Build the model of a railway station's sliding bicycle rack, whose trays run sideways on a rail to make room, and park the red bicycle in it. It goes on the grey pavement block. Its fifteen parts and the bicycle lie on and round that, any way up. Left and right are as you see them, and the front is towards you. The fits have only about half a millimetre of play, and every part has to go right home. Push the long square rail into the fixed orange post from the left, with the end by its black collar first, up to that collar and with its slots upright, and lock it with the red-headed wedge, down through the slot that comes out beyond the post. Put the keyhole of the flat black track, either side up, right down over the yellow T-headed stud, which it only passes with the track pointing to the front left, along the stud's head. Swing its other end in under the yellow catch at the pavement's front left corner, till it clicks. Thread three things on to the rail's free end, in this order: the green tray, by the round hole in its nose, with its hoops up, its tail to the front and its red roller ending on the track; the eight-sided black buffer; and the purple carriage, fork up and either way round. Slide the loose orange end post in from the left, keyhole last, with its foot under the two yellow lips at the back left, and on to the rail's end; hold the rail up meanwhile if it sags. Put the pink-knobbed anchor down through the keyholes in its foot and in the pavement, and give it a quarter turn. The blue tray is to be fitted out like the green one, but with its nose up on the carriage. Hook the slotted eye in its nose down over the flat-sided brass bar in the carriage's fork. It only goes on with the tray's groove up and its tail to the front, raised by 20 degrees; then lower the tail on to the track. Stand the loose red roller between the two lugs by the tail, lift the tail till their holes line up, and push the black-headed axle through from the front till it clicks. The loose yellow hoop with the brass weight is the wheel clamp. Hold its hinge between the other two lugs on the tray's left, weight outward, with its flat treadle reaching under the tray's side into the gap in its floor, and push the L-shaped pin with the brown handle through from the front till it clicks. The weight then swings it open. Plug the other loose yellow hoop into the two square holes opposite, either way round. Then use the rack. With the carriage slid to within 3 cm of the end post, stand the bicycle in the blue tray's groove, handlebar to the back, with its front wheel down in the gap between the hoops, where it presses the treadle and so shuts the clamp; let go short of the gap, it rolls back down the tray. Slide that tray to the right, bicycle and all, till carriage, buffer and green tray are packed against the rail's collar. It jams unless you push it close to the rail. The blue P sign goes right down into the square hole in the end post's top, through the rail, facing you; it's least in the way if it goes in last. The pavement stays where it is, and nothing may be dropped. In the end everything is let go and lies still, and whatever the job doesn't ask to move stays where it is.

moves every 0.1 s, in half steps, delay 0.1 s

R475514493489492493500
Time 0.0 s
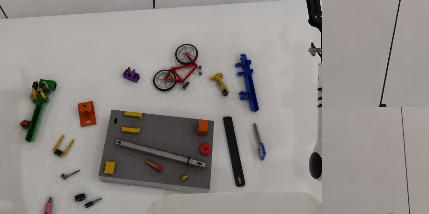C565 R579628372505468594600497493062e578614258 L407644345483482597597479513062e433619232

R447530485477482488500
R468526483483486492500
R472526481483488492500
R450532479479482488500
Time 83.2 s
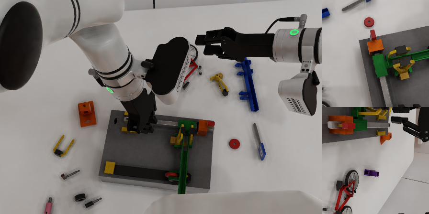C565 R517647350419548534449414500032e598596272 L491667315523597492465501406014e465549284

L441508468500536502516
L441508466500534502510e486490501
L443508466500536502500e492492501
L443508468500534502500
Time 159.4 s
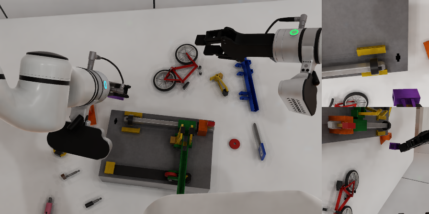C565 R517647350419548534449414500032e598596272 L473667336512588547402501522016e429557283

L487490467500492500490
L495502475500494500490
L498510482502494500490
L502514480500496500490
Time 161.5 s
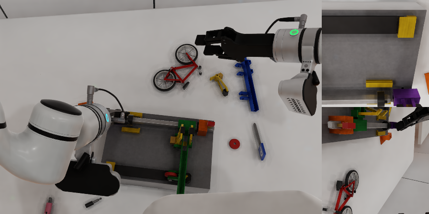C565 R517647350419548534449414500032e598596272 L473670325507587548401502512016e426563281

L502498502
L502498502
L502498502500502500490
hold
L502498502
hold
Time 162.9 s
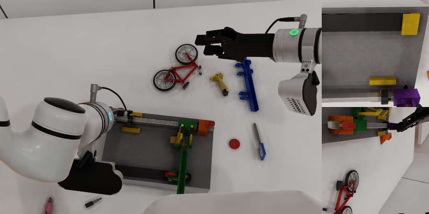C565 R517647350419548534449414500032e598596272 L474670325507587548401501513016e427563282

L506500499
L506500499
L504500498
hold
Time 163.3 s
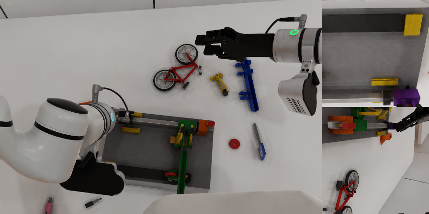C565 R517647350419548534449414500032e598596272 L475670325507587548401501513016e428563282

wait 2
L506500499
L510500499
L512500499
L512500499
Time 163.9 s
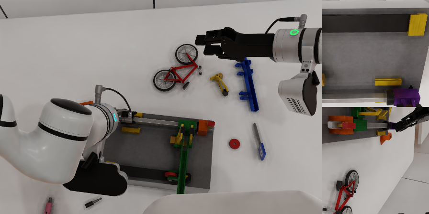C565 R517647350419548534449414500032e598596272 L476670325508587548401502513017e429563282

L512498499
L512498499
L506500501
hold
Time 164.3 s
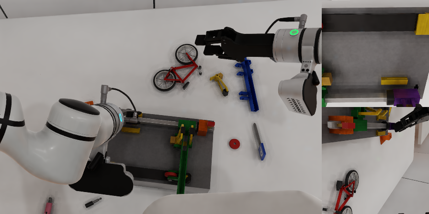C565 R517647350419548534449414500032e598596272 L478670324508587548401502513017e430564283

hold
hold
L506500499500500502514
L512498499
L524498496
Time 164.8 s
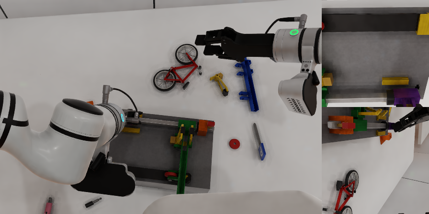C565 R517647350419548534449414500032e598596272 L479670324507588548401501513027e432564284

L530498497500500502492
L537500494500500500489
L533500495500500500493
L525502495
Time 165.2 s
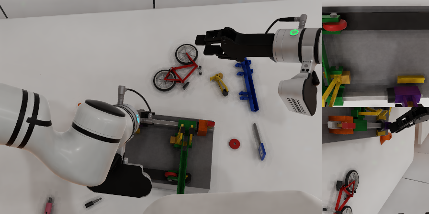C565 R517647350419548534449414500032e598596272 L485669324506588548401501512020e437565285

L514500499
L512500497
L512500497
L516500498
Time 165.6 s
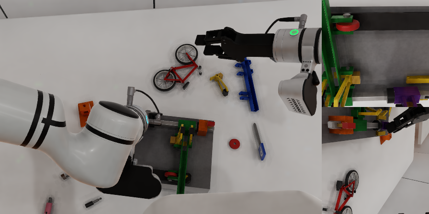C565 R517647350419548534449414500032e598596272 L488669323506588548401500512019e440565285

L516500498
L516500498
L510500497
L504500498
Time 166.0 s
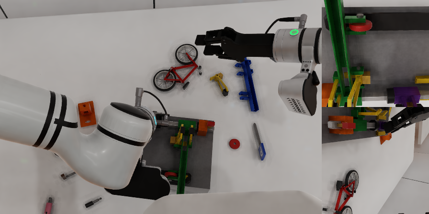C565 R517647350419548534449414500032e599596272 L491669323506588548401500512019e443566285

hold
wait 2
R502506482496498483500 L500500500500500500505
R505514466489498469500 L500500500500500500505
R508512463492496463500 L499478488
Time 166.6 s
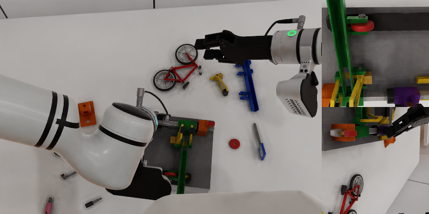C565 R517648347423555531443418504032e600593273 L491669323506588548401500512021e443565286

R510512465492496463500 L496454476
R508510465494494465468 L476444477
R507508469493494467468 L455446485
R504506478496494476481 L455460491
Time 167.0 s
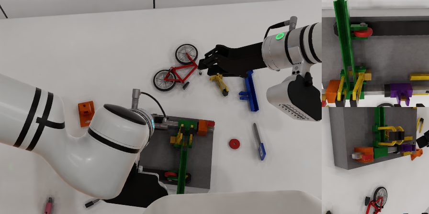C565 R519652338441577524423438510002e603580279 L488660318506588548401500513023e438559285

R504504480496494478500 L450468495
R507510473493498473500 L438468494
R503506474493496475500 L436470497
R503508470493494473500 L464484498e473472487
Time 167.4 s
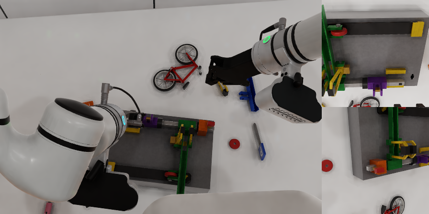C565 R520654334453586519414450512000e600574285 L479654317507588548401500513023e430553283

R508512465489496467500 L486496499e496486498
R502512460488494465500
R500510460488494465500
R504512460488494463500
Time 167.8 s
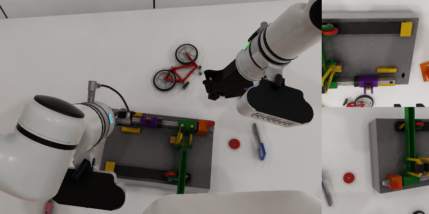C565 R522657325477597509404476513000e587568293 L476653317506588548401500512023e427550282

R502512458486494464500
R499520468489496473500
R498524478494498483500
R502524484495498487500
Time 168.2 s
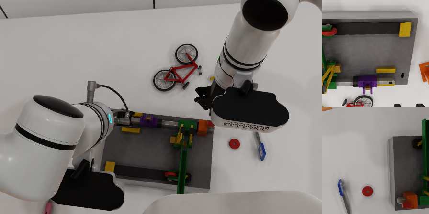C565 R523660319495600502401495512000e574566297 L476653317506588548401500512023e427550282

R501514492497498492500
R498512498
R500512500
R500514500
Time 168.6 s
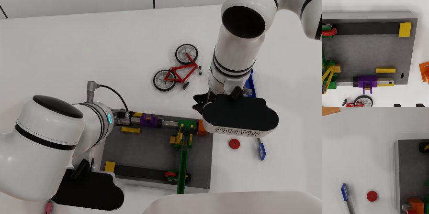C565 R523664318500600500401500511000e569568297 L476653317506588548401500512023e427550282

R500516498
R500518498
R500516498
R500508500
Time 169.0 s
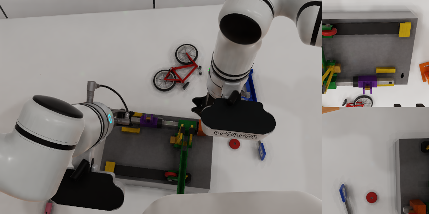C565 R523666318500600500401500511000e569570297 L476653317506588548401500512023e427550282

hold
hold
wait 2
R500506498
R500512498
